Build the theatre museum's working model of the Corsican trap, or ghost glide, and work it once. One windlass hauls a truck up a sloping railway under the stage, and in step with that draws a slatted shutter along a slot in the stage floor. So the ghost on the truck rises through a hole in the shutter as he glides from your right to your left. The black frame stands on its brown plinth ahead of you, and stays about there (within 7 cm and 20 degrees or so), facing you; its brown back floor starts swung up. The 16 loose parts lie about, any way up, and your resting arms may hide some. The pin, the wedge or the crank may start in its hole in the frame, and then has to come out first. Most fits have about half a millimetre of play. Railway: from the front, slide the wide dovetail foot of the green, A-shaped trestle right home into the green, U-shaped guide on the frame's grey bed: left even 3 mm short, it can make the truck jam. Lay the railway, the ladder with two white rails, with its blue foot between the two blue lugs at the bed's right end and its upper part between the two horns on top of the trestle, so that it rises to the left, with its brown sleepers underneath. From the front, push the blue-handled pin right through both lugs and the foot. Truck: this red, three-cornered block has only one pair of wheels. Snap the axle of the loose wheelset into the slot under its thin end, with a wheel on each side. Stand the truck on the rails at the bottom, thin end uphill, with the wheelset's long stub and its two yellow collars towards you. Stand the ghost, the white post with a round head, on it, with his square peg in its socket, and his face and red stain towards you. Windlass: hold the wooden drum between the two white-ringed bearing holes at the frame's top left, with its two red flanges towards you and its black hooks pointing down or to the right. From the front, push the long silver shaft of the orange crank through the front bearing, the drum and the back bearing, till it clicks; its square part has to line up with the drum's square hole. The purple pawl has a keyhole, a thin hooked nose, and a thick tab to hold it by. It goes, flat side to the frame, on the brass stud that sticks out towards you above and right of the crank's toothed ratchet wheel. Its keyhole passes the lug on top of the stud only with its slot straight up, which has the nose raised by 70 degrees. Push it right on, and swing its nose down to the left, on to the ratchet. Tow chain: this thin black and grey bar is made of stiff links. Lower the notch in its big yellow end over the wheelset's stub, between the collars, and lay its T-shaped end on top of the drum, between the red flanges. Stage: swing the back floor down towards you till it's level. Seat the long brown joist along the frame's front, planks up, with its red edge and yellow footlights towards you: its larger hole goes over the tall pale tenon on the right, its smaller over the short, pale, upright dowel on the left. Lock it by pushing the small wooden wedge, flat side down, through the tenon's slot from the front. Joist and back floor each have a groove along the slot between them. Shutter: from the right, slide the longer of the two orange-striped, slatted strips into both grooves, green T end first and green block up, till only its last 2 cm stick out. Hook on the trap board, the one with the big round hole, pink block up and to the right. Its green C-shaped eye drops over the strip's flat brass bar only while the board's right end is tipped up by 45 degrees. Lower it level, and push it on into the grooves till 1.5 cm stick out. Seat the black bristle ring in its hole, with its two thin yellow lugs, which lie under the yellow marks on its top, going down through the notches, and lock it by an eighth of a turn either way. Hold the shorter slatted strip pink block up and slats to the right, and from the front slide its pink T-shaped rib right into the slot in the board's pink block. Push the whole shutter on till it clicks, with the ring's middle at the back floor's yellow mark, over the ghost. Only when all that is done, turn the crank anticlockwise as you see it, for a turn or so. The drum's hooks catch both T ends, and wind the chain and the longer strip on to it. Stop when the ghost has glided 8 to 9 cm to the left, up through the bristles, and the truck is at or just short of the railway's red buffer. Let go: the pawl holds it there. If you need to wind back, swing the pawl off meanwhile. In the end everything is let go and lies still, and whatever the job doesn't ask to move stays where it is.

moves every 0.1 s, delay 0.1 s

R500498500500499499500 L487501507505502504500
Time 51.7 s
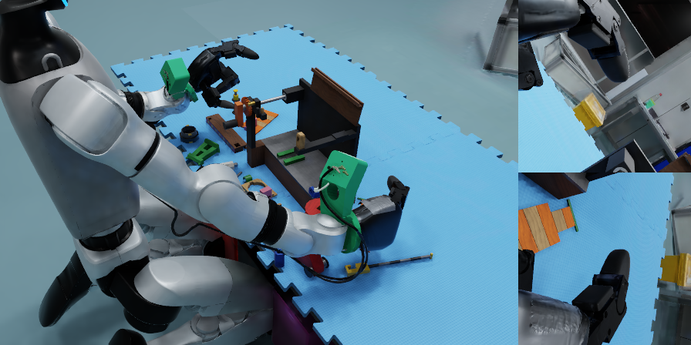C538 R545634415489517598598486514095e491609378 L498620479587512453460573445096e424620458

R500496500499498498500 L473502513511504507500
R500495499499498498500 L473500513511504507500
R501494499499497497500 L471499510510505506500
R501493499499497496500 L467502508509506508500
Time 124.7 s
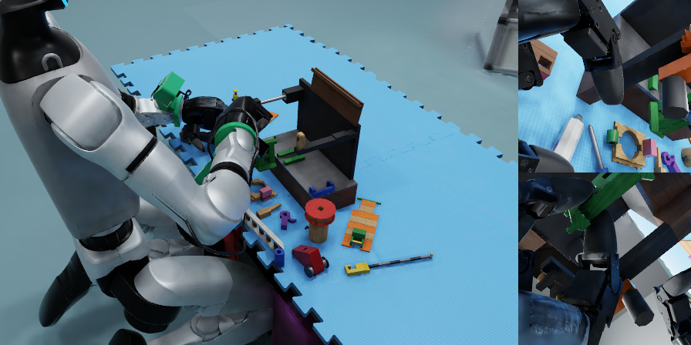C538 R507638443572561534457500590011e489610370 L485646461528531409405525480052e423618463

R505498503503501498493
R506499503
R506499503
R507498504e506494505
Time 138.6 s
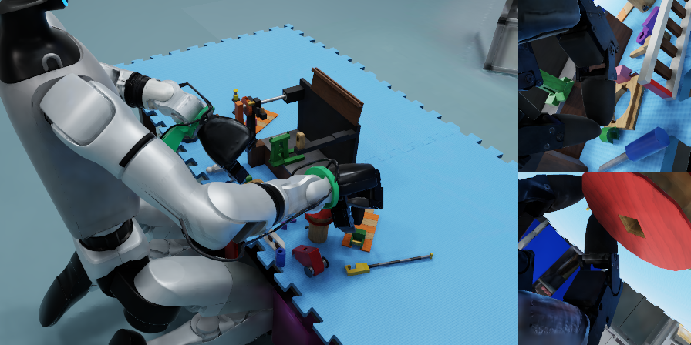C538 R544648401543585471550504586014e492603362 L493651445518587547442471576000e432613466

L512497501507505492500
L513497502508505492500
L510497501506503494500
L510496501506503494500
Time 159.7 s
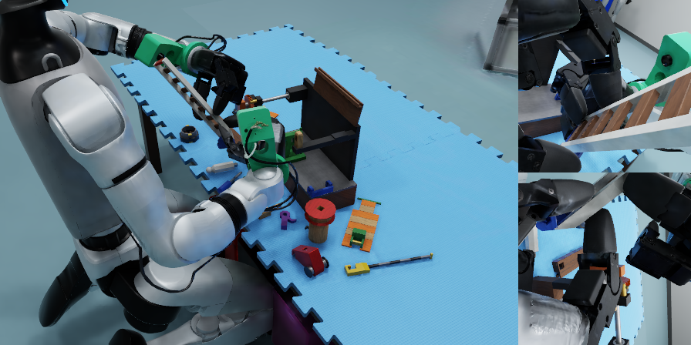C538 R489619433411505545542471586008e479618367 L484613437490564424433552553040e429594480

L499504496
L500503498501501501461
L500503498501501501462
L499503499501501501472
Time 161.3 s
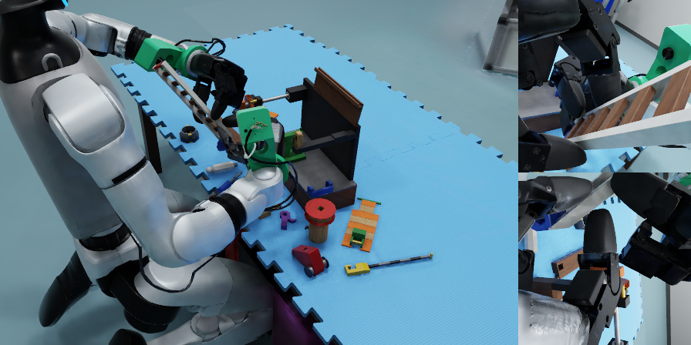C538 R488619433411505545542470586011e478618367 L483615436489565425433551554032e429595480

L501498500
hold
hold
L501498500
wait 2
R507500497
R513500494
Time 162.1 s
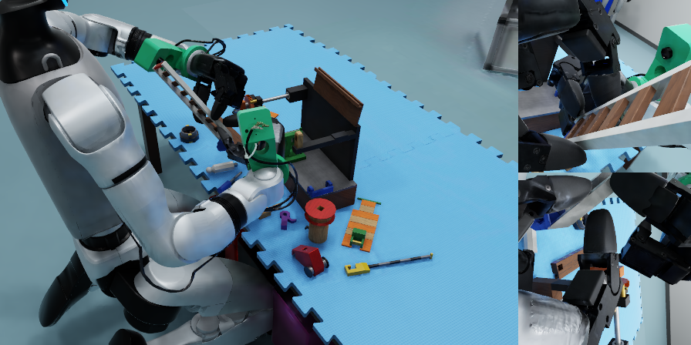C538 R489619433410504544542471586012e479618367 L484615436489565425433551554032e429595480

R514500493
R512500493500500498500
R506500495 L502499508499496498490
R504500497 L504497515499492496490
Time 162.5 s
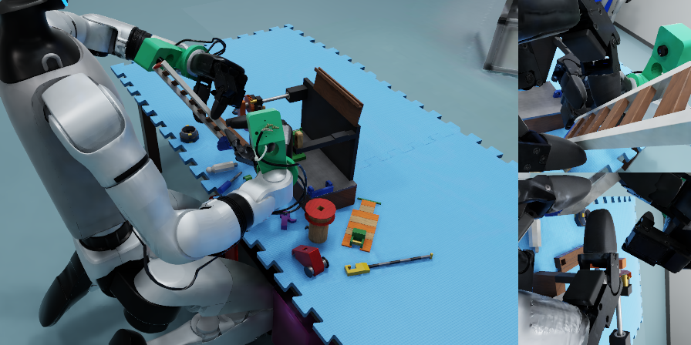C538 R492619431410504543540470587012e480617367 L484614436490565425433552554032e428595480

R505499499 L507495520498489493490
R505499499 L508494520499489492490
R505500499 L509493518499490492490
R505499499 L509491517499490492490
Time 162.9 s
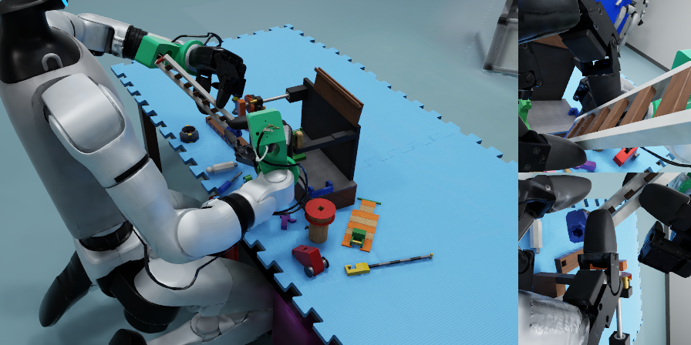C538 R492619431410505542539470587012e480617367 L486612442505563422432559544032e426595481

R504499499 L510489513498491491490
R504499499 L510488511497492490490
R504499499 L510486508496493489490
R502500499 L510485505496493489490
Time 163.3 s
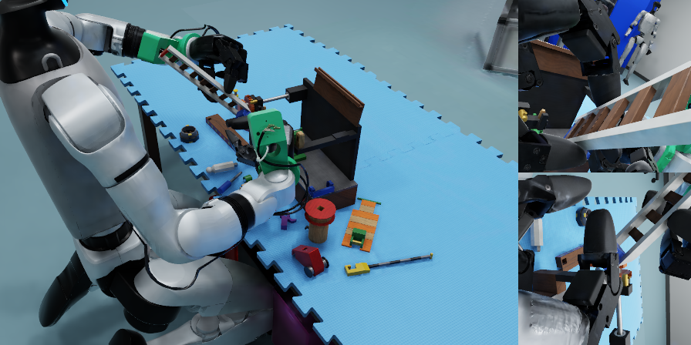C538 R493619430411505545541470586012e480617367 L490607445519558420436569534032e426595481

L510485503495493489490
L511485501495493489490
R496500501500500498500 L511484500494493489490
R494501502499500497500 L512483499493493488490
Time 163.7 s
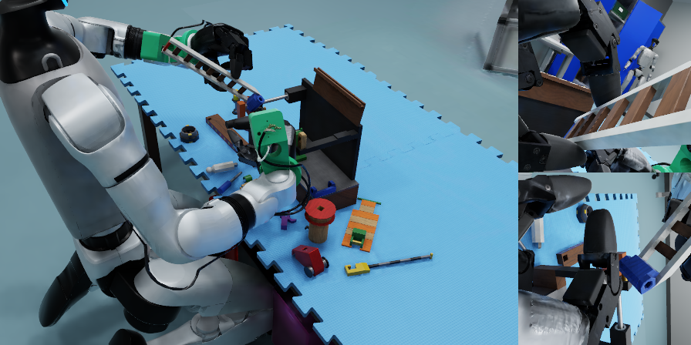C538 R493619430411505545541470586012e481617367 L493602446530549418442578525032e426596480

R491501503499500495500 L512482500491491487490
R488502504498498494500 L512480501490490486490
R485503505498498492533 L511479504489488486490
R484504505498498492533 L511478505489488486490
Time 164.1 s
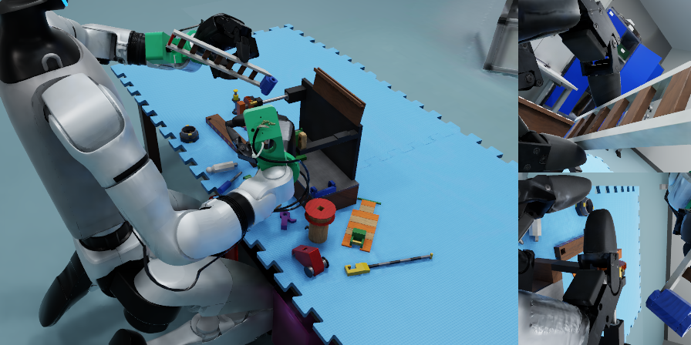C538 R492618432412512547541467585017e480617366 L498594445547530417455589507032e428600478

R484504505498499491528 L509481508489488487490
R485503505498500490518 L508483509490488488490
R486501505498501489512 L506486509491489491490
R488500506498501488508 L504488509492490492490
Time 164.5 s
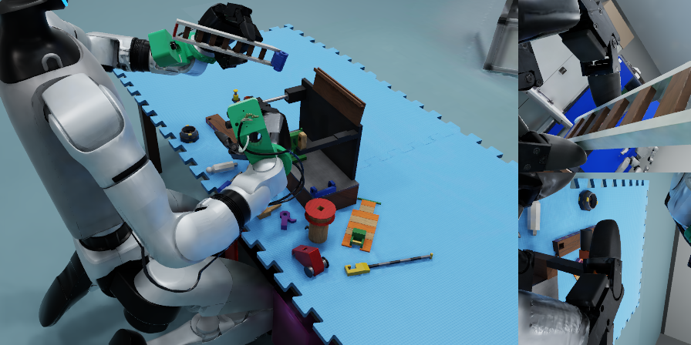C538 R489617433416522549539462584039e480617365 L501587448561511422469594488032e429603476

R490499507498502487506 L503491508493491494490
R491499507498503486506 L502493507494492495490
R492496507499504485505 L502495506496493496490
R494495507500505485505 L501496505497494496490
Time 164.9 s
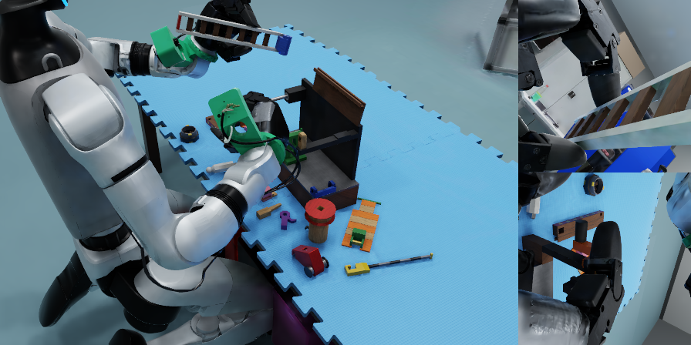C538 R488616436424536554537456582041e480616364 L502584451569499428477594476032e430604475

R495493506501507484500 L501498502499496498490
R497492506502508483500
R498489505503509482500 L499501498
R500488505503510482500 L499502498
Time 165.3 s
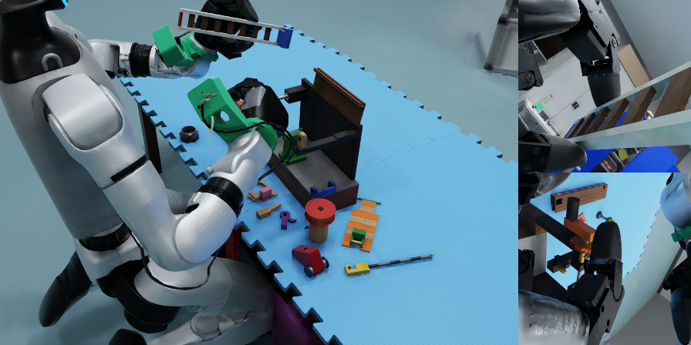C538 R488612438438548562535446577042e480615363 L502583452571496430479594473032e430605474

R502486503504511482500 L499502498
R503486502504512483500 L500502499
R503486501504512484500
R503487500504511486500
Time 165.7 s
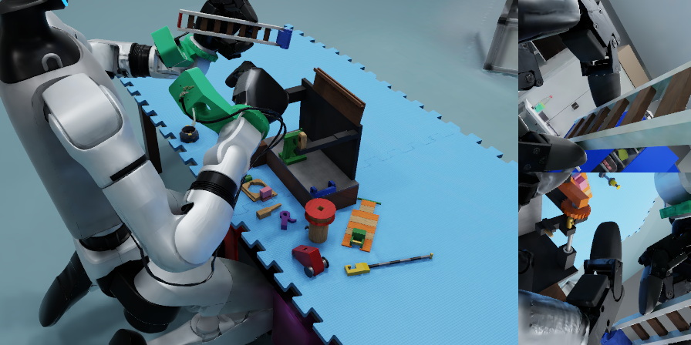C538 R490606439458555572533435569042e481615362 L502583452571497430479594474032e430605474

R504486499505511486500
R504486498505511487500
R503485498505511488500
R503486498506511488500
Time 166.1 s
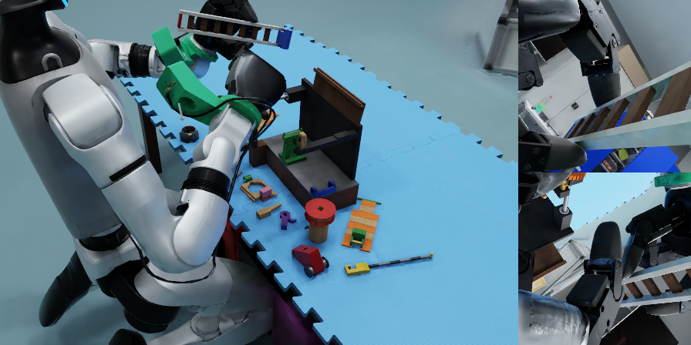C538 R491600439477555580529425560042e480615361 L502583452571497430479594475032e430605474

R503486498506510489500
R502487498506510490500
R501487498505509491500
R500488498505508492500
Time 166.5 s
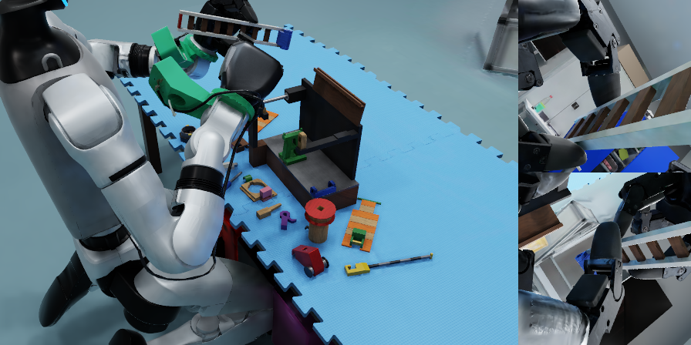C538 R493595438491551586525418551042e480615362 L502583452571497430479594475032e430605474

R499489499504506492500
R498488500505506492500
R497487502506506492500e496507510
R496486503507506491500e495507512
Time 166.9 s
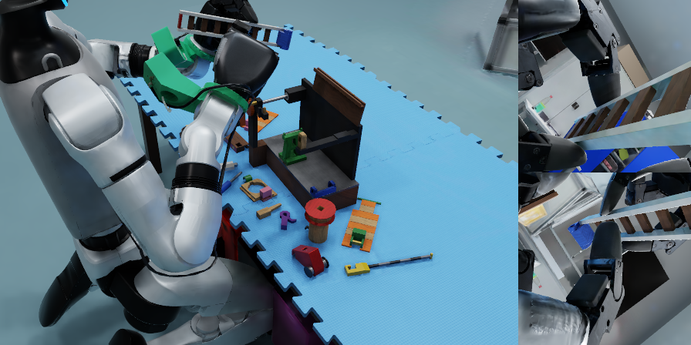C538 R493589438504544590520411542042e480616363 L502583452571497430479594475032e430605474

R495485503506505491500
R495488504505504491500
R495493503504503495500
R495495504503502496500
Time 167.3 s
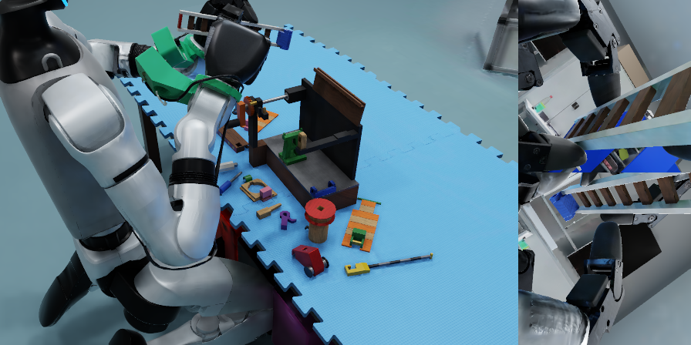C538 R492583439513535593511407534042e480617367 L502583452571497430479594475032e430605474

R495496504502502496500
R495495504502502496500
R496498503501502497500
R496498503502501498500
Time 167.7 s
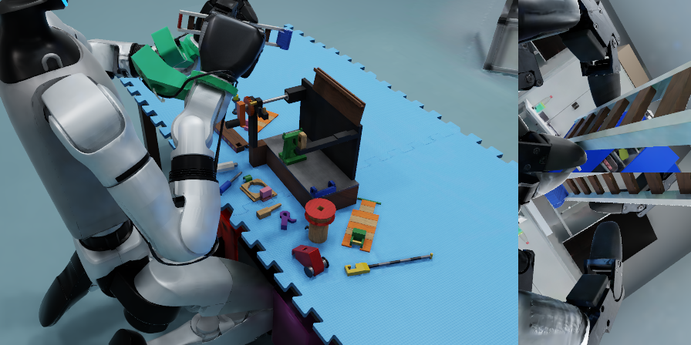C538 R491581440517531594507405530042e480617369 L502583452571497430479594475032e430605474

R495497503502501497500e494505508
R495497504502501497500e494506509
R496500503
R499504502
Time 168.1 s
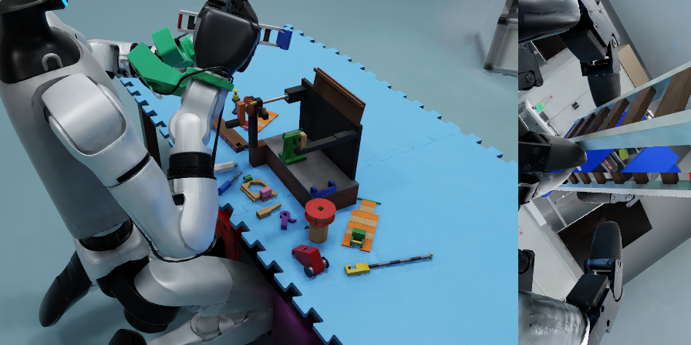C538 R490578440518527595504404527042e480618371 L502583452571497430479594475032e430605474

R499504502
R499504502
R499504502
R499504502
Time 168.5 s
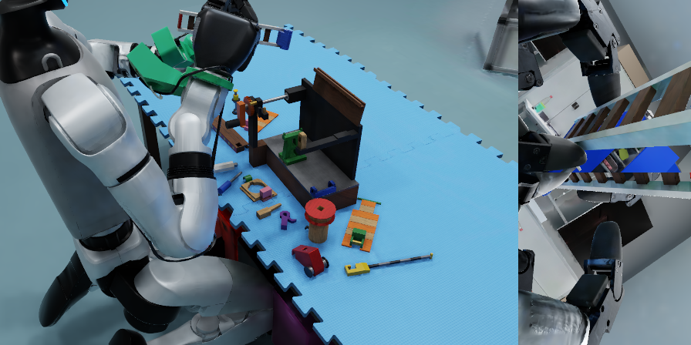C538 R490579440519527594503404527042e480618371 L502583452571497430479594475032e430605474

R499503501
R500502501
hold
hold
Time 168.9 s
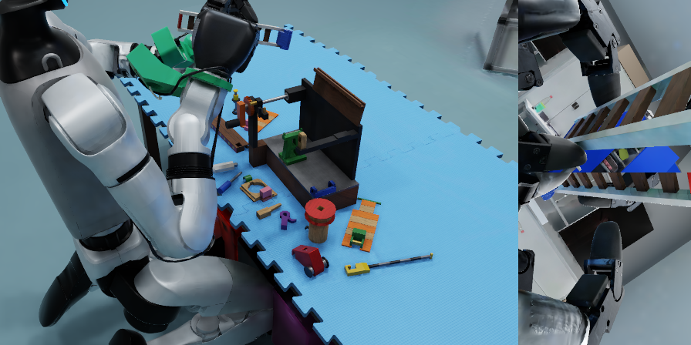C538 R490579441519528594504404528042e480618371 L502583452571497430479594475032e430605474

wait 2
R501502505499500497500
R501504510497499494500
R500503509498499494500
R500503509499499496500
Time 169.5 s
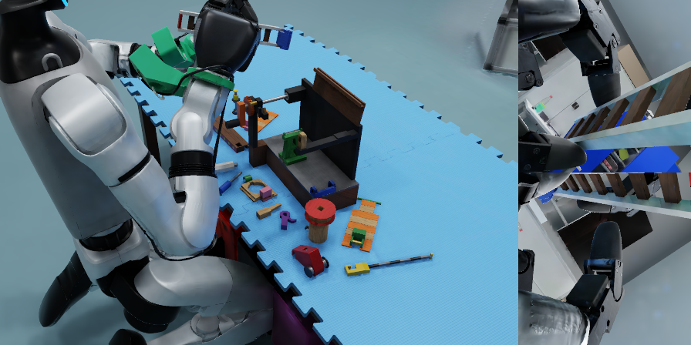C538 R490580443519530593500405530042e480618372 L502583452571497430479594475032e430605474

R501502509
R501502509
R500501508
R500501508
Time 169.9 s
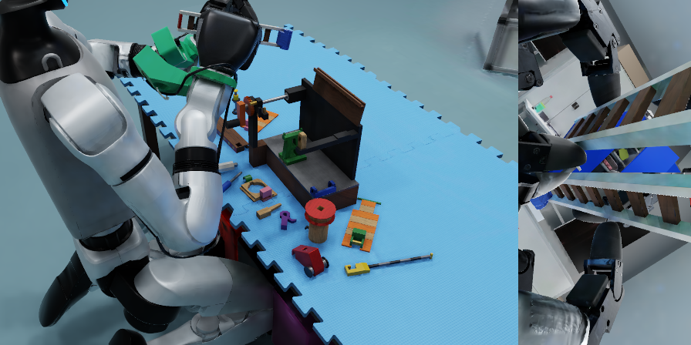C538 R491582446520530593499405531042e481617374 L502583452571497430479594475032e430605474

R500500508
R501500506500499498494
R500499504500499498494
R500499503
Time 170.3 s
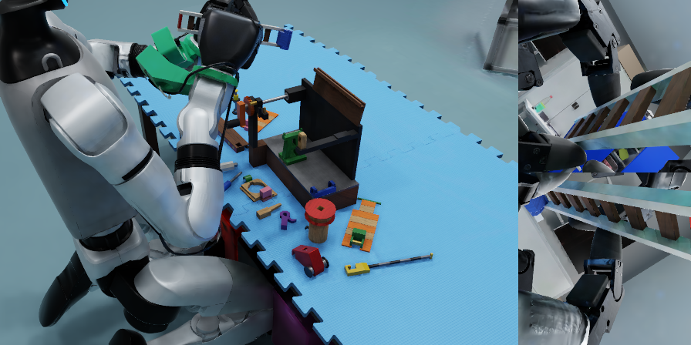C538 R491583448520530593498405531042e482617375 L502583452571497430479594475031e430605474

R500498502
R499498501501500499460
R499497501501499500460
R498498501500499500472
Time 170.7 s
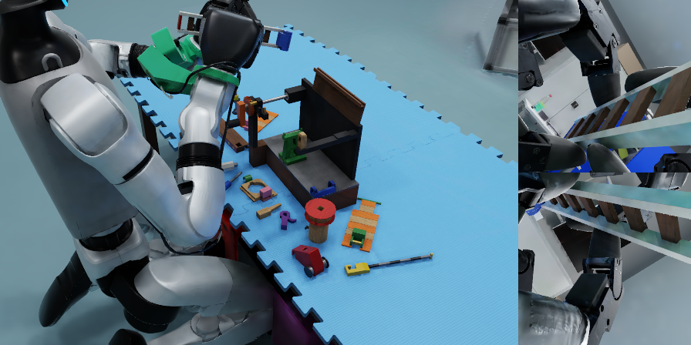C538 R492583448521530593498405531033e482617376 L502583452571498430479595475031e430605474

R498498500500499500472
R499499500500499500472
hold
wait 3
L500500500500500500514
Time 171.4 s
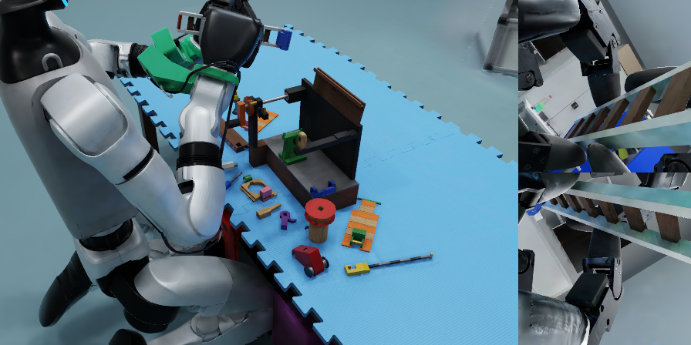C538 R492582449520530593498405531033e482617376 L502583452571497430479595475031e430605474

L500500500500500500512
L500500500500500500510
L500500500500500500505
L500500499500501499505
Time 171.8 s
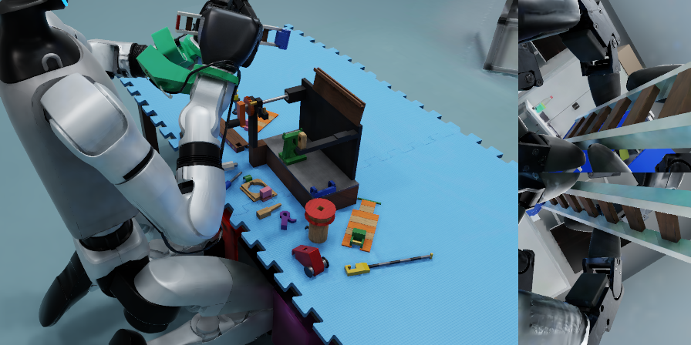C538 R491582449519530593497405531033e482617376 L502583452572497430479595475033e430605474

L500500499500501499505
L499500499500501500505
hold
hold
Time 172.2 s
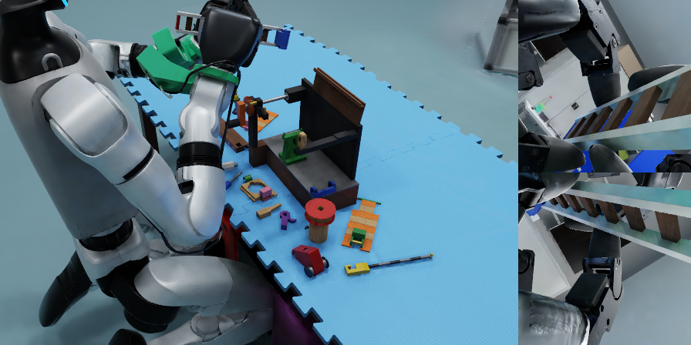C538 R491582449519530593497405531033e482617376 L502583452571497430479595475033e430605474

hold
hold
L492503508499499501521
L484505516499499501521
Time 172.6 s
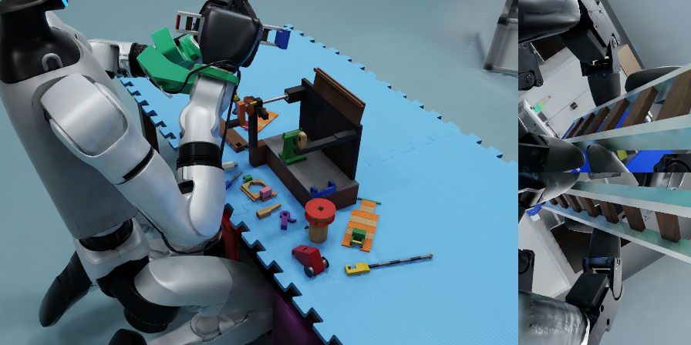C538 R491582449519530593497405531033e482617376 L502584452571497430479594475037e428605475

L483515514498498503518
L488522507497497504512
L492530498497497506509
L493533492498498508507
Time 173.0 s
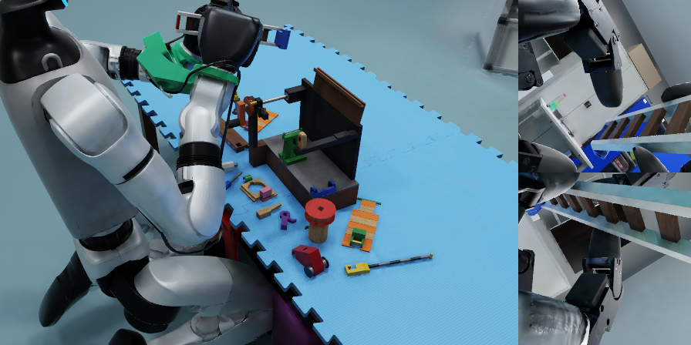C538 R491582449519530593497405531033e482617376 L497590457574498433475592471048e423606475

L494535484499499509506
L495536479499499509505
L496527481500500507505
R507508505495503502490 L496527479500500507505
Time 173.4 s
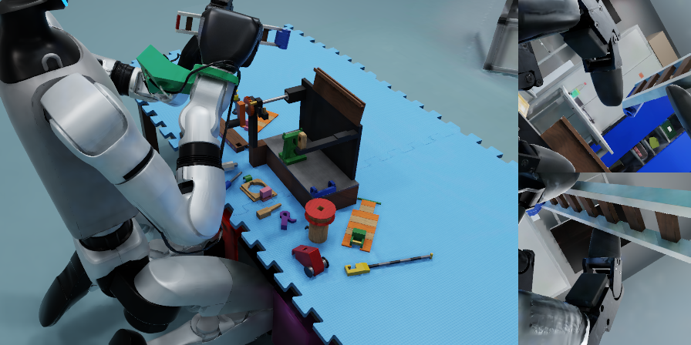C538 R491582449519530593497405531033e482617376 L495603451575505434465588467050e420610472

R514516510490505505490 L495529476500500508505
R517520511488506506490 L495528476500500507500
R520525511485507507490 L495528476501500508500
R522529512483508508490 L496529475500500509500
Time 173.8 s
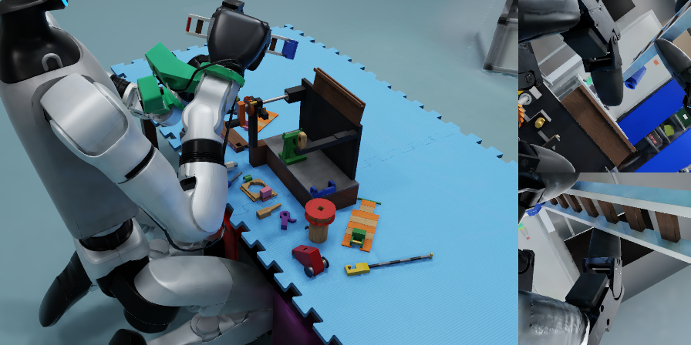C538 R496588451522542588506410542033e483616378 L494611445575511435458584466051e418614468

R524531512481509510490 L498535474500499511500
R524532510481510510490 L501537474500498513500
R517522505487508507490 L501528482501498509500e499511485
R515520504488507506490 L499528486502498510500e497509486
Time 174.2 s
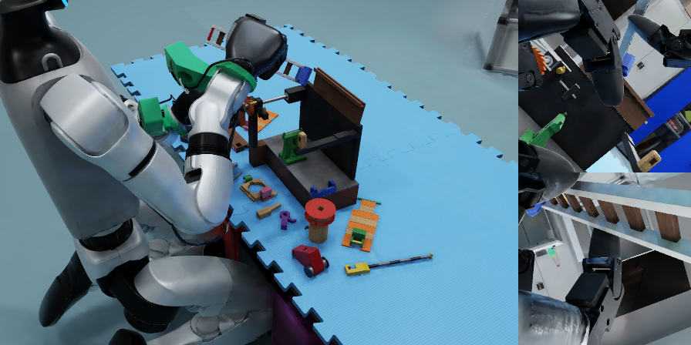C538 R503597454524562575521422558033e485615381 L494622437575519437449578463051e418617463

R516520504488507506490 L498530488502498511500
R518523504486508507490 L497534490502498513500
R518524502486509508490 L497537491503498514500
R515521500487508507490 L496541495504498516500
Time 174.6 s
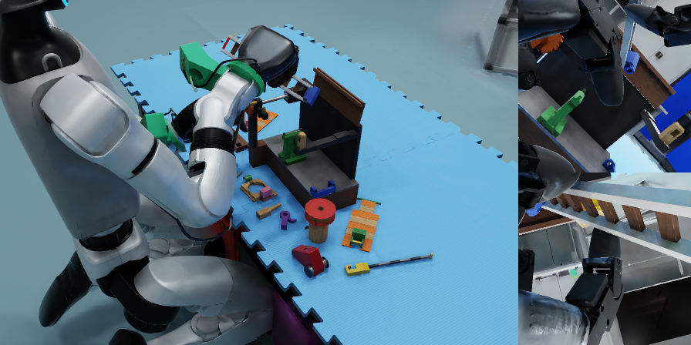C538 R507604455523573565531432566033e485614383 L494628435575525438444574463051e418620460

R514518500489508506490 L496547498504498519500
R513516499489508505490 L497544502504498518500
R514515499490508506490 L500526497502501510500
R514515498489508506490 L500516495501501506500
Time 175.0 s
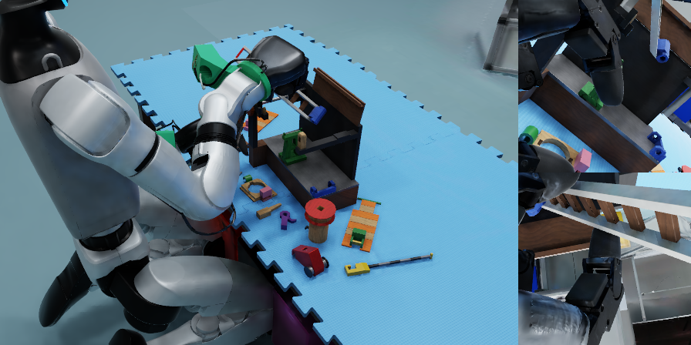C538 R512611455521584550544446572033e486612385 L494642436570543443432564465051e418620459

R514515498490508506490 L499508495500501504500
R513515497490508506490 L498504494
R512515496490508506490 L498502493
R512514495490508506490 L498501493
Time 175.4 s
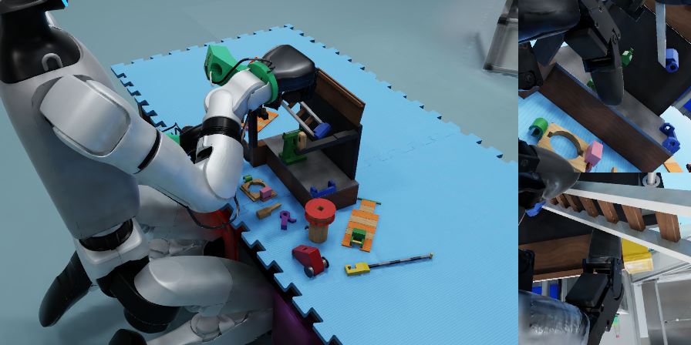C538 R516616454517591538555459573033e487611388 L495644437569546444430562464051e419621458

R511513495490509505490 L497501494
R511513495490509506490 L498501495
R510513494490510506490 L498501496
R510513493490510506490 L499501498
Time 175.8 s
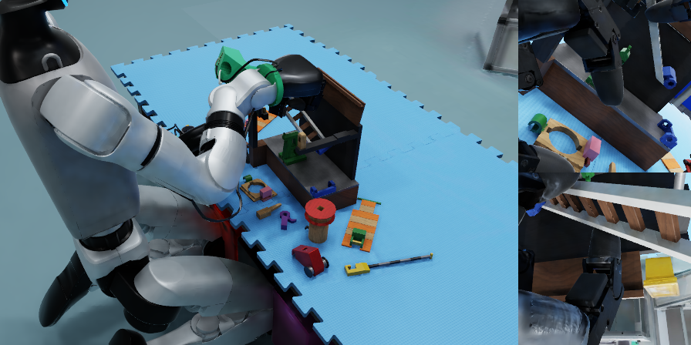C538 R518621452511596526565473571033e488609390 L494644435568546443429561465051e419621458

R509512492490510506490
R507507495493507504490
R506506495494506503490
R505505495494506502490
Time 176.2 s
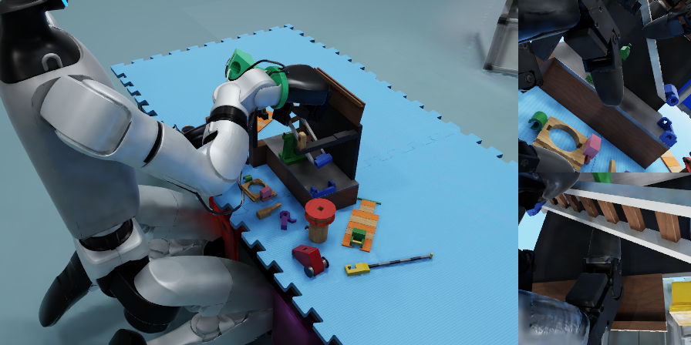C538 R520625450505599516572485567033e489608393 L494644435568546443429561465051e419621458

R505504496495505502490
R505503496495505501490
R504503496496505502490
R504501496496505501490
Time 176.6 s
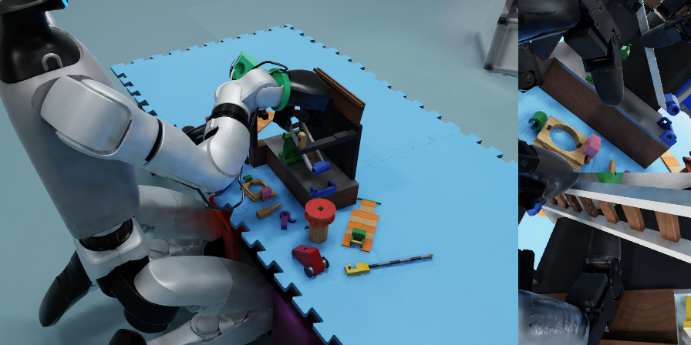C538 R520627449501599510577492564033e489607394 L494644435568546442429561465051e419621458

R504501496496505501490
R505501496496505501490
R504500497497504500490
R503498499
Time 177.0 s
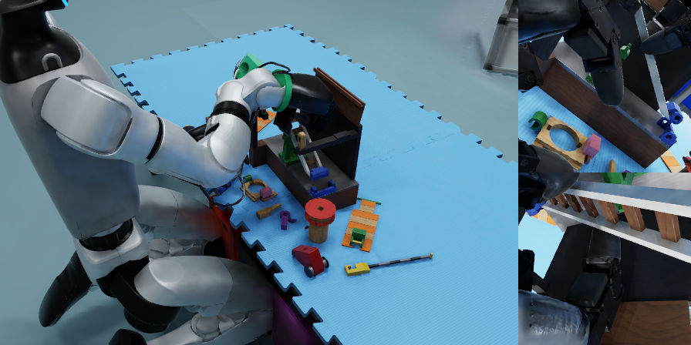C538 R521629447498600506580498560033e489606395 L494644435568546442429561465051e419621458

R502497501
R502496501
R503496501
R503495501
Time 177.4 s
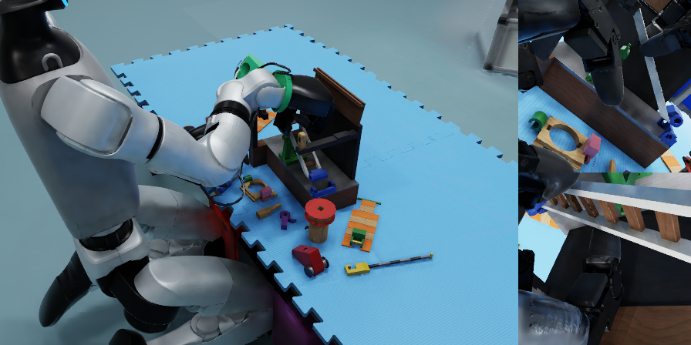C538 R521629447498600506580498559033e489606395 L494644435568546442429561465051e419621458

R502497500
R501498500
hold
hold
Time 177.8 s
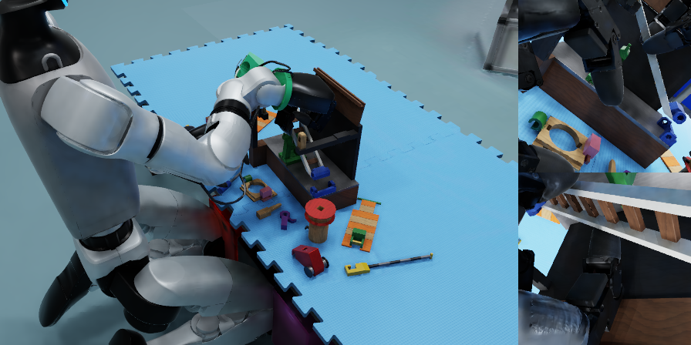C538 R521628447500600505580497559033e489605396 L494644435568546443429561465051e419621458

hold
R501502499498498503490
R501503499497497506490
R501506499497498506490
R499507499499499504490
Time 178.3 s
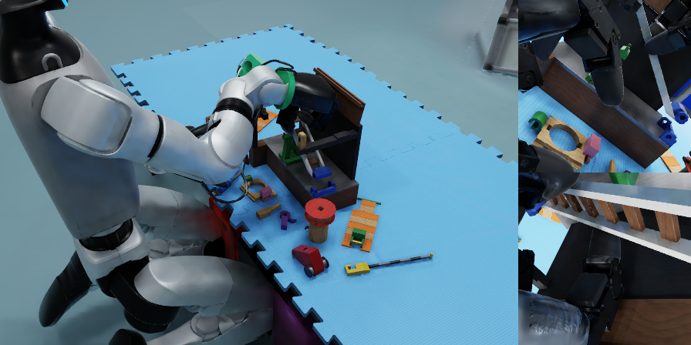C538 R522628447497600503580500561033e490605396 L494644435568546443429561465051e419621458

R499507499
R499507500
R499508501
R499509500
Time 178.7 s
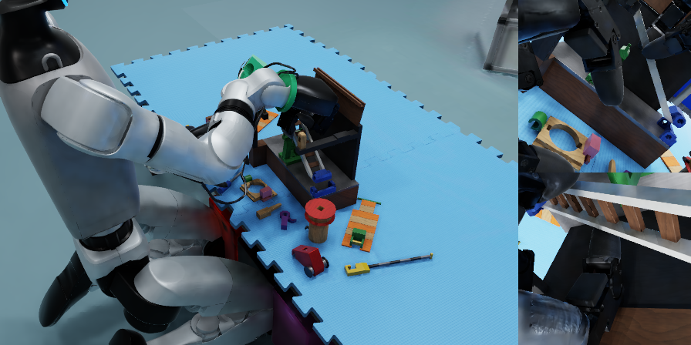C538 R522630447497600503579501561033e489605396 L494644435568546443429561465051e419621458

R499510500
R499510500
R498507500
R498505500
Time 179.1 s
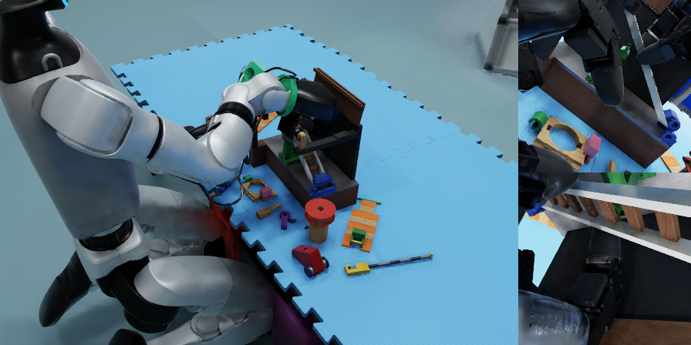C538 R522632447496600503579501561033e489606396 L494644435568546443429561465051e419621458

R498503500
R498503500
R498503499
R498503499
R498503500
R499502500
